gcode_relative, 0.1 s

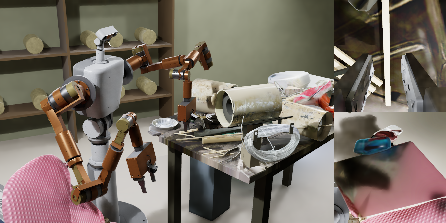R 422 -465 -1, 25 -1 -97, -1 -100 1, 84. L 424 41 42, 0 0 -100, -4 -100 0, 18. Camera 938 -1678 789, -32 88 -34, 94 34 0

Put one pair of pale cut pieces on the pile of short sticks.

T2 G91 G1 X0.5 Y0.0 Z-4.4 A0.0 B0.0 C0.0 S17.5
